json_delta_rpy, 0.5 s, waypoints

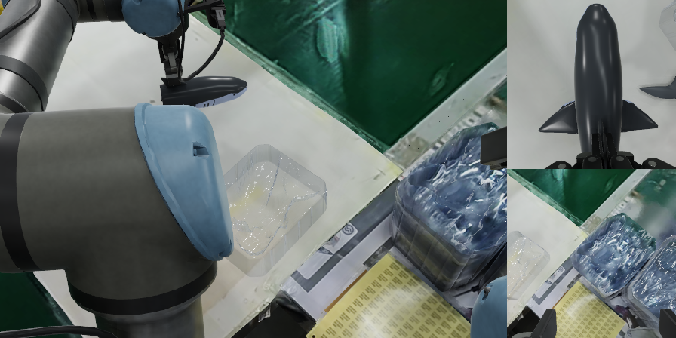R 376 -260 430, 47 0 -88, -1 -100 0, 87. L 716 192 152, -1 0 -100, -95 -30 1, 5. Camera 23 -7 899, 56 5 -82, 9 -100 0

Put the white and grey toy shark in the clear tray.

{"left": {"position": {"x": -105.7, "y": -86.3, "z": 5.4}, "rotation": {"roll": -2.6, "pitch": 3.3, "yaw": 32.3}, "grip": 0.00}}
